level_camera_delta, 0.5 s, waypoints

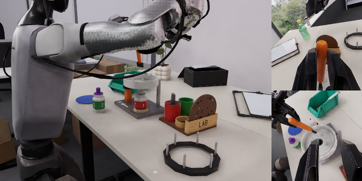R 91 56 729, -26 48 84, 95 28 13, 26. L 2 81 793, 82 20 -53, -57 32 -76, 13. Camera 327, 0 29 96, 100 0 0

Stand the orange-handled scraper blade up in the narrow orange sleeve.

R435462489514466515501 L498498497534491477487
